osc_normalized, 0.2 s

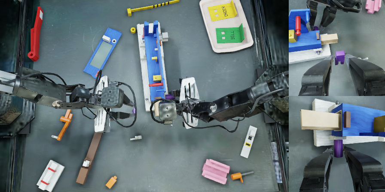R 4 -86 38, 39 45 -80, 88 6 47, 15. L -50 45 115, -8 -80 -60, -100 7 4, 17. Camera -199 8 874, 24 0 -97, -4 -100 -1

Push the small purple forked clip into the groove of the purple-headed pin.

[0.000, 0.000, 0.000, 0.000, 0.000, 0.000, 1.00, 0.119, -0.060, -0.015, -0.077, -0.029, 0.086, 1.00]
